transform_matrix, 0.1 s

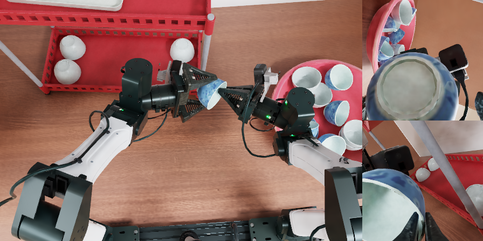R 344 -94 204, 52 85 -8, 68 -47 -56, 5. L 333 -46 231, 15 -97 -20, 29 -15 95, 96. Camera 33 38 899, 33 -2 -95, -6 -100 0
right matrix: 0.516 0.677 0.525 0.344 -0.241 -0.473 0.847 -0.094 0.822 -0.564 -0.081 0.204; gripper: 0.005
left matrix: 0.946 0.287 0.154 0.333 0.203 -0.150 -0.968 -0.046 -0.255 0.946 -0.200 0.231; gripper: 0.096

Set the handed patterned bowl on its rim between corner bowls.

right matrix: 0.516 0.676 0.526 0.344 -0.243 -0.473 0.847 -0.094 0.821 -0.565 -0.079 0.203; gripper: 0.000
left matrix: 0.944 0.293 0.154 0.337 0.204 -0.149 -0.968 -0.048 -0.261 0.944 -0.200 0.228; gripper: 0.097
